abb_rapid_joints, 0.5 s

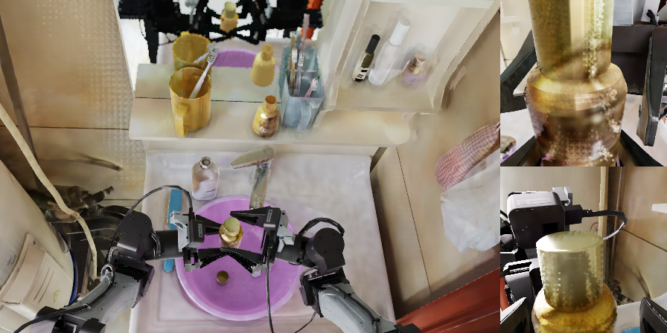R joints 15 88 36 60 -61 7, 314 -16 244, 24 97 7, 97 -24 -1, 74. L joints -17 95 41 52 68 2, 311 -8 214, 9 -100 -1, -100 -9 -3, 44. Camera -8 28 1058, 50 -9 -86, -3 -100 9
T_ROB_R: MoveAbsJ [14.5,88.0,36.3,59.7,-61.2,7.3], vmax, fine, tool0;
T_ROB_R: g_MoveTo 74.2;
T_ROB_L: MoveAbsJ [-16.8,94.8,41.2,52.4,67.9,2.5], vmax, fine, tool0;
T_ROB_L: g_MoveTo 44.0;

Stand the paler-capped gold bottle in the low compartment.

T_ROB_R: MoveAbsJ [14.6,87.2,36.3,59.6,-61.9,6.9], vmax, fine, tool0;
T_ROB_R: g_MoveTo 73.8;
T_ROB_L: MoveAbsJ [-16.8,95.5,40.8,52.3,68.0,2.5], vmax, fine, tool0;
T_ROB_L: g_MoveTo 33.3;
